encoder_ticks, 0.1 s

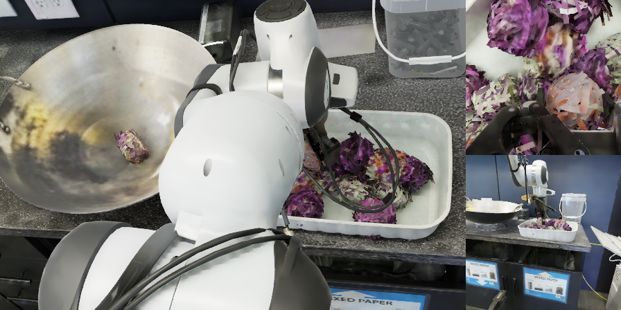R joints -14 48 13 -78 -16 127 49, 744 -57 70, 3 -4 -100, 71 71 -1, 56. Camera 158 -196 873, 56 29 -78, 20 -96 -21
1894,2596,2197,1165,1868,3487,2610,56

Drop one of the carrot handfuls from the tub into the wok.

1892,2599,2200,1171,1873,3479,2606,15
